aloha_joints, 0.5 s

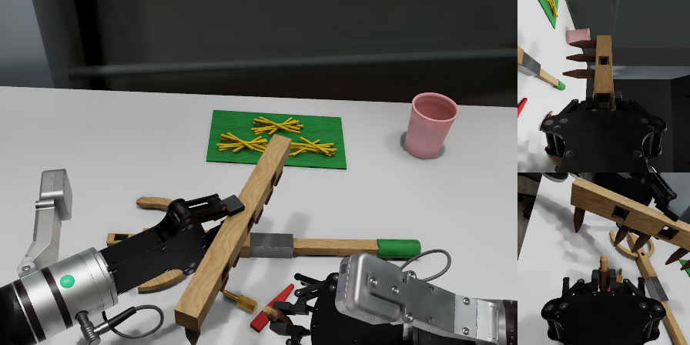R joints 57 58 -96 -109 35 -3 7, 374 -23 89, 34 83 -45, 93 -22 30, 12. L joints -19 45 49 -93 -129 22 -14, 459 31 143, 53 -85 0, 1 0 100, 24. Camera 89 35 577, 71 -6 -71, -3 -100 5
[-0.338, 0.783, 0.863, -1.618, -2.243, 0.377, -0.248, 0.36, 1.000, 1.006, -1.681, -1.895, 0.619, -0.060, 0.116, 0.19]

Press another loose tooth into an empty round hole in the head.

[-0.338, 0.783, 0.863, -1.618, -2.243, 0.377, -0.248, 0.00, 0.782, 0.936, -1.620, -1.743, 0.736, -0.431, 0.086, 0.00]
